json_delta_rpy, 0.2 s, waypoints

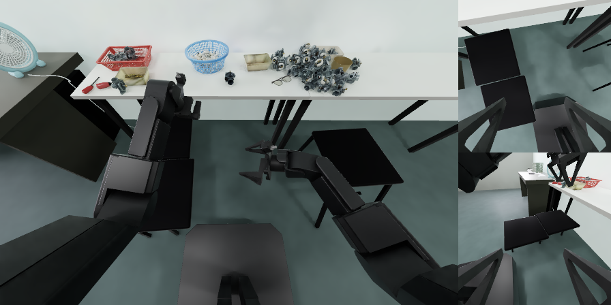R 458 -33 91, 25 90 -35, 96 -27 1, 99. L 638 193 146, 41 -8 -91, -18 -98 1, 99. Base. Camera 217 26 557, 51 0 -86, -1 -100 0

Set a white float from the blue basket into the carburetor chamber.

{"right": {"position": {"x": 0.0, "y": -0.2, "z": -0.2}, "rotation": {"roll": 0.0, "pitch": 0.0, "yaw": -0.1}}, "left": {"rotation": {"roll": -0.1, "pitch": 0.1, "yaw": 0.1}}, "base": {"forward": 10.0, "left": -1.6, "turn_left": 0.0}}
